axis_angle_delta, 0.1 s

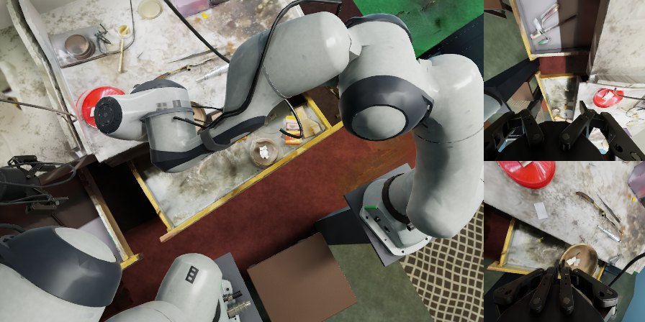R 448 161 107, 16 -29 -94, 44 -83 34, 9. L 420 491 168, 2 -41 -91, 100 3 0, 88. Camera 68 143 1021, 23 -11 -97, -44 -90 0

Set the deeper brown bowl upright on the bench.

right position: 8.2 2.6 -2.8; rotation: 0.54 0.49 -0.68 1.3; gripper: 0.0
left position: 0.0 0.0 0.0; gripper: 8.7
